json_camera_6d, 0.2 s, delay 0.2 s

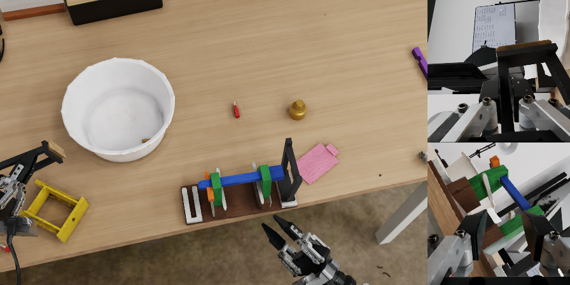R 111 155 1002, -72 -70 -2, 53 -52 -67, 37. L -318 23 928, 45 -85 29, 4 34 94, 11. Camera 1010, 0 -45 -89
{"right": {"position": [0.111, 0.155, 1.002], "rotation": [-0.461, 0.490, -0.740, 0.525, -0.521, -0.673], "gripper": 0.037}, "left": {"position": [-0.318, 0.023, 0.928], "rotation": [0.892, 0.412, -0.187, 0.040, 0.340, 0.940], "gripper": 0.011}}

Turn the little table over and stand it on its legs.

{"right": {"position": [0.072, 0.161, 1.006], "rotation": [-0.397, 0.048, -0.916, 0.774, -0.519, -0.363], "gripper": 0.038}, "left": {"position": [-0.256, 0.027, 0.909], "rotation": [0.660, 0.748, 0.072, -0.263, 0.140, 0.954], "gripper": 0.000}}
